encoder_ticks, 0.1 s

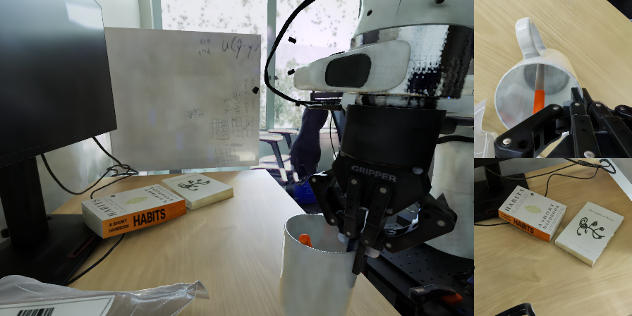R joints 15 -3 9 -139 -6 137 -1, 450 185 143, 5 -6 -100, -47 88 -7, 6. Camera 631 366 309, -24 -94 -24, -97 25 0
2213,2015,2153,468,1980,3612,2033,6

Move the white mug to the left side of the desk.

2225,2061,2164,510,1991,3602,2054,0
